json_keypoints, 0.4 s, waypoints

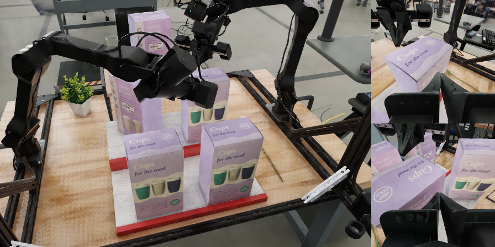R 19 -94 265, -60 58 -55, 71 71 -2, 0. L -122 -63 271, 50 -76 -42, -82 -57 7, 0. Camera -753 153 671, 76 -22 -62, -27 -96 1
{"right": {"points": [91.4, -163.7, 330.5, 12.1, -101.1, 264.9, 26.2, -86.9, 264.5]}, "left": {"points": [-181.7, 28.0, 321.7, -130.4, -68.9, 271.9, -114.1, -57.4, 270.4]}}

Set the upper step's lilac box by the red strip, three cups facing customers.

{"right": {"points": [90.1, -157.2, 336.1, 14.3, -92.0, 269.0, 29.1, -78.6, 268.3]}, "left": {"points": [-174.0, 45.1, 329.8, -128.1, -53.2, 277.5, -111.1, -42.7, 276.7]}}
